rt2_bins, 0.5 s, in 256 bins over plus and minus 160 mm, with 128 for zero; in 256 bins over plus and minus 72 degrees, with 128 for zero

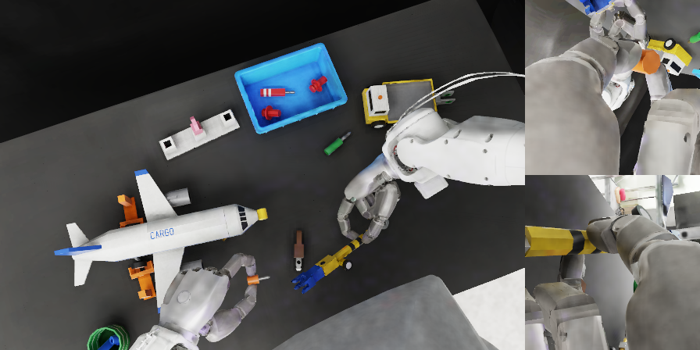R 259 -134 73, -87 39 -30, -44 -35 83, 11, tips -38 -89 191, -36 -107 192, -19 -80 96, 0 -82 92, 20 -87 81. L 259 75 158, -6 -69 -72, 99 -14 4, 9, tips -38 92 190, -38 109 193, -17 78 100, 1 80 93, 21 83 84. Camera 256 60 998, 19 -7 -98, -35 -94 0

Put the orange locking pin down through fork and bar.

0 128 128 128 128 128 128 255 128 128 128 128 128 128 128 128 128 128 128 128 128 128 128 142 60 157 118 93 92 255 128 128 128 128 128 128 128 128 128 128 128 128 128 128 128
